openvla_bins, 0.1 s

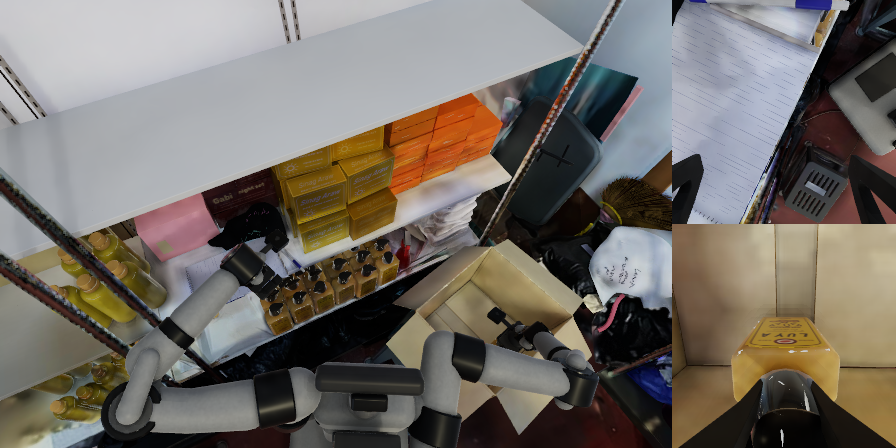R 558 397 1304, -11 43 89, 79 -51 35, 26. L -196 126 974, 1 28 96, 74 65 -20, 89. Camera 1441, 0 -54 -84

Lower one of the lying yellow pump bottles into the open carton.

128 131 133 128 129 128 0 128 128 128 128 128 128 253
